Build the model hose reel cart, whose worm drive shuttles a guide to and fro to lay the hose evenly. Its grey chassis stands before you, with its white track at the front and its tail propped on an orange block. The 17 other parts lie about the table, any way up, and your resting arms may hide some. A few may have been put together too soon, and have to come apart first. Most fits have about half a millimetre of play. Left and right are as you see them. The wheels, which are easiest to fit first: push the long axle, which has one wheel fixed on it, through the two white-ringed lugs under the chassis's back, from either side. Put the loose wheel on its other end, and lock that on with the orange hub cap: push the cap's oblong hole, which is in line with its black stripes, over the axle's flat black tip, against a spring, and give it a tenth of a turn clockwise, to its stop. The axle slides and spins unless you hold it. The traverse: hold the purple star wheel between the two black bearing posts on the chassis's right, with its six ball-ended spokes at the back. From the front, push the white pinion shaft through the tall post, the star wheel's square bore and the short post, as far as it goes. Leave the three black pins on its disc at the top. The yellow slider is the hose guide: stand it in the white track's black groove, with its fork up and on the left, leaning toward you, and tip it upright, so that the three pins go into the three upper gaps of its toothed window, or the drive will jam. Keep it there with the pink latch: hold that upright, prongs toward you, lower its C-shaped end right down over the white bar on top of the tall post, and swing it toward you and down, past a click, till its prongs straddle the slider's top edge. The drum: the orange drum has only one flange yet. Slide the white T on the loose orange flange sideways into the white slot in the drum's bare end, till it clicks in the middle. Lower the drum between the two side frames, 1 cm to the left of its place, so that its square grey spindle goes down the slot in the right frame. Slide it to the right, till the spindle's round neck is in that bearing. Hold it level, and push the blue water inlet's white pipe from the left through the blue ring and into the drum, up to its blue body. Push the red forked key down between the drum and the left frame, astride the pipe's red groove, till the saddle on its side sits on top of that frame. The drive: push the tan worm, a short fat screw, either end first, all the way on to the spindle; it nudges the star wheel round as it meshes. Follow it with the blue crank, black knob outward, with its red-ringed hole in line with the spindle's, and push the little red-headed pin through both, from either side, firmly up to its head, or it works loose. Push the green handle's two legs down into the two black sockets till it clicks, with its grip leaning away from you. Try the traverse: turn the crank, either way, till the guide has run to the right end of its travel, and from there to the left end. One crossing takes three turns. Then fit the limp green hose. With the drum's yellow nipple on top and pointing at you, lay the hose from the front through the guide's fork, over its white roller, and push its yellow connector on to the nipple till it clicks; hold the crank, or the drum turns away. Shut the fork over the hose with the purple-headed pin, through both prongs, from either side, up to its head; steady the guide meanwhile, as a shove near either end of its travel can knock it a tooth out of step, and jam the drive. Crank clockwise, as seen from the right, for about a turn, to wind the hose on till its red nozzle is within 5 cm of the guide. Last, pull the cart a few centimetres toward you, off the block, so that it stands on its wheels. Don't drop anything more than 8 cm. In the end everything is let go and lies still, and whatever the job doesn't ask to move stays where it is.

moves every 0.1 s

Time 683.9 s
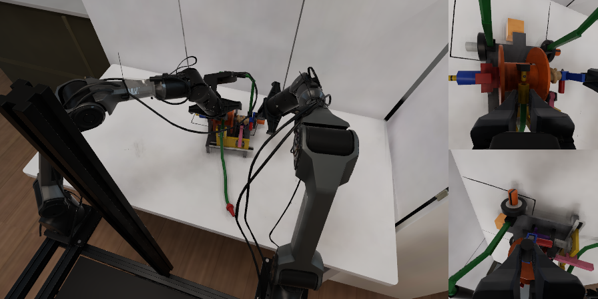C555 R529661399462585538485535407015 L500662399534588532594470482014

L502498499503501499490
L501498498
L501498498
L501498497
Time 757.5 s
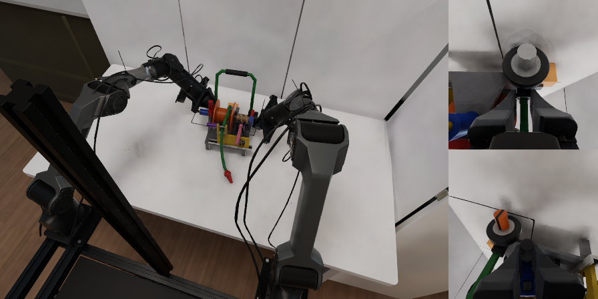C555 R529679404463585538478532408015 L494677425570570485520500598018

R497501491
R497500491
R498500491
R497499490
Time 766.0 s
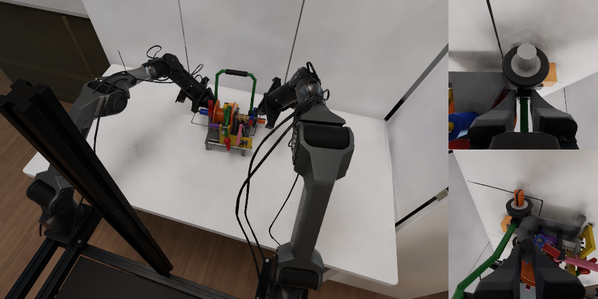C555 R529661405463585537481532407015 L494677425570570485520500598018

R501501505
R501501504
R501501503
hold
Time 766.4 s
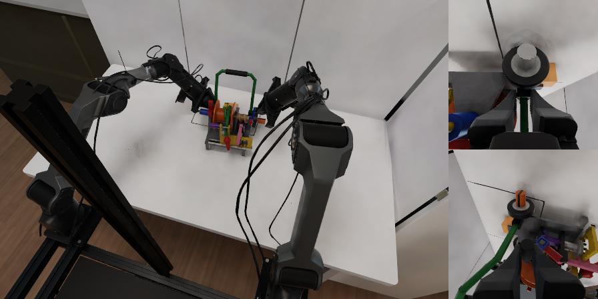C555 R530662406463585537481532407015 L494677425570570485520500598018

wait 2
R500500500
R500501499499500500490
R500501499499500500523
R500500499500500500523
R500501499500500500518
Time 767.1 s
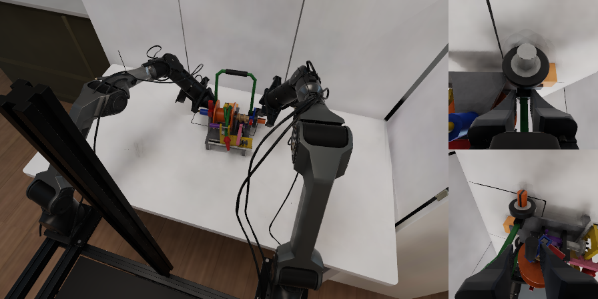C555 R530661406463585538479532408035 L494677425570570485520500598018

R500503497
R499503496
R499503496
R499502497
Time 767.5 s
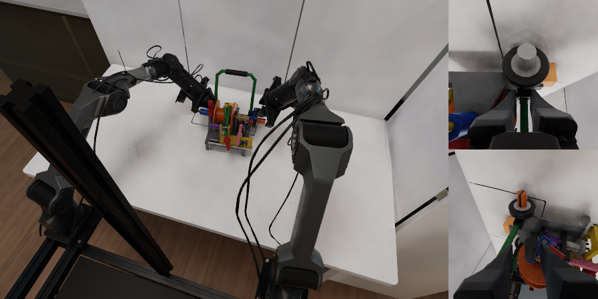C555 R530662406463585538479532408037 L494677425570570485520500598018

R500501498
hold
R511493493
R523485488
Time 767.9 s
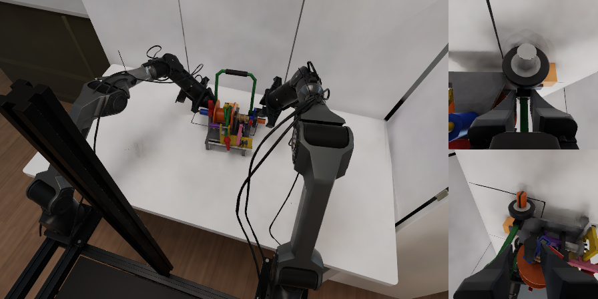C555 R531661406463585538480533408037 L494677425570570485520500598018

R522486490
R525484488 L501500495
R526483487 L501499492
R520486489 L501499492
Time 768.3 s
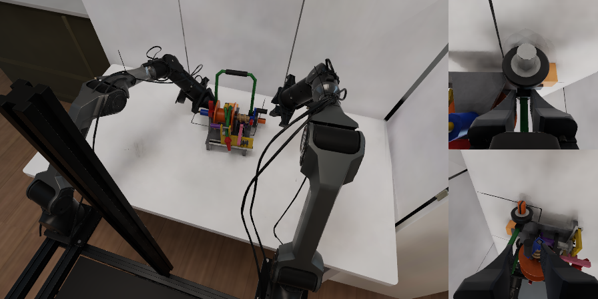C555 R540656402463585538479532408037 L494677424570570486519500598018

R520486490 L501499491
R518486492 L501500490
R518485492 L500500490
R516487494 L500500490
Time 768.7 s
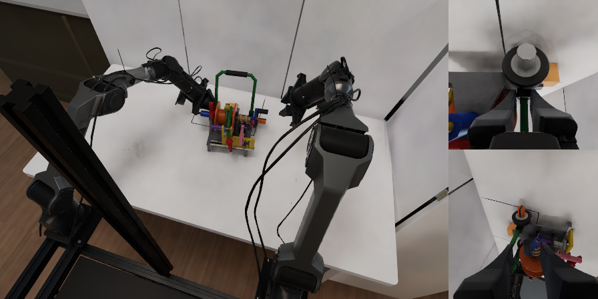C555 R546652399463585538479532408037 L494677423570570488517500599018

R509491497 L500500487500503500490
R503495499 L501500484500503501490
R500496500 L501500483500504501490
R500496500 L501500482500504501490
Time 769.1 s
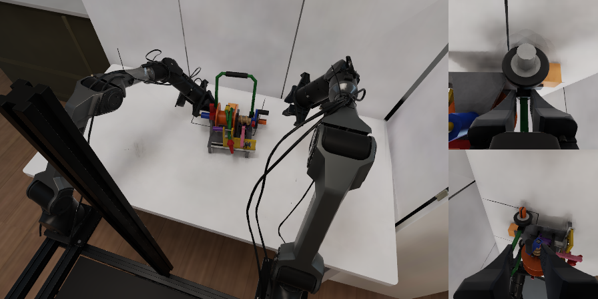C555 R548651398463585538479532408037 L495677421570570489515500599018

R500497500 L500500483500505500490
R500497501 L500500483500505500490
R500497501 L499500484500505500490
R500498501 L499500486500505500490
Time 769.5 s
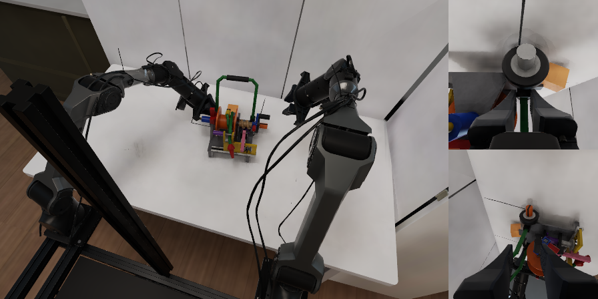C555 R548650398463585538480532408037 L495677416570570487517501599018

L498499491501504500490
L497497498503503500490
L497497500503503500490
L497497501503503500490
